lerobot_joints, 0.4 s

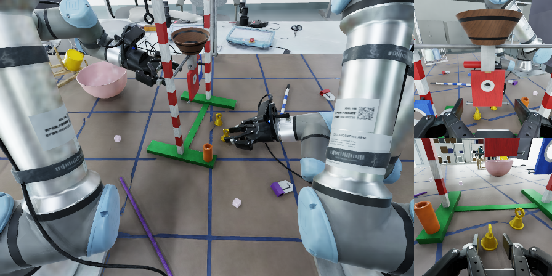R joints 79 -48 149 -208 -26 -72, 400 -66 23, 28 86 -42, 95 -31 0, 46. L joints -78 -112 -100 -117 32 155, 487 106 199, -26 -93 -26, -96 27 0, 88. Camera -133 -7 579, 68 2 -73, 2 -100 -2
{"right_j1.pos": 79.5, "right_j2.pos": -48.0, "right_j3.pos": 148.5, "right_j4.pos": -207.8, "right_j5.pos": -26.1, "right_j6.pos": -71.9, "right_grip.pos": 52, "left_j1.pos": -78.1, "left_j2.pos": -112.3, "left_j3.pos": -100.5, "left_j4.pos": -117.0, "left_j5.pos": 31.6, "left_j6.pos": 154.7, "left_grip.pos": 100}

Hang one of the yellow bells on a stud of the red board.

{"right_j1.pos": 81.0, "right_j2.pos": -45.1, "right_j3.pos": 147.1, "right_j4.pos": -212.5, "right_j5.pos": -26.6, "right_j6.pos": -68.4, "right_grip.pos": 7, "left_j1.pos": -78.1, "left_j2.pos": -112.3, "left_j3.pos": -100.5, "left_j4.pos": -117.0, "left_j5.pos": 31.6, "left_j6.pos": 154.7, "left_grip.pos": 100}
